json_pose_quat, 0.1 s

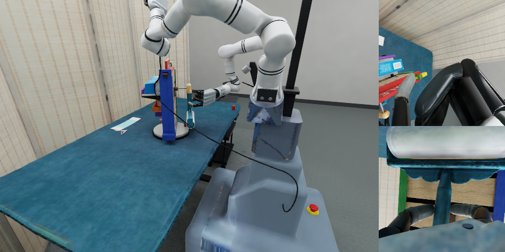R 378 -41 185, 95 17 -27, -20 98 -8, 24, tips -2 96 120, -15 117 149, -15 87 76, -34 79 72, -51 80 66. L 509 47 583, 55 -72 -41, -3 -51 86, 88, tips 6 71 142, 17 149 151, 21 87 84, 37 78 73, 54 80 67. Camera 1 906 486, 34 -85 -40, -93 -37 -1
{"right": {"position": [0.378, -0.041, 0.185], "rotation": [0.605, -0.104, 0.789, 0.028], "gripper": 0.024, "thumb": [-0.002, 0.096, 0.120], "index": [-0.015, 0.117, 0.149], "middle": [-0.015, 0.087, 0.076], "ring": [-0.034, 0.079, 0.072], "little": [-0.051, 0.080, 0.066]}, "left": {"position": [0.509, 0.047, 0.583], "rotation": [0.476, 0.831, 0.130, 0.258], "gripper": 0.088, "thumb": [0.006, 0.071, 0.142], "index": [0.017, 0.149, 0.151], "middle": [0.021, 0.087, 0.084], "ring": [0.037, 0.078, 0.073], "little": [0.054, 0.080, 0.067]}}

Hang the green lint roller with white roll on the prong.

{"right": {"position": [0.383, -0.039, 0.185], "gripper": 0.000, "thumb": [-0.002, 0.095, 0.121], "index": [-0.015, 0.116, 0.149]}, "left": {"gripper": 0.089, "ring": [0.037, 0.078, 0.072]}}
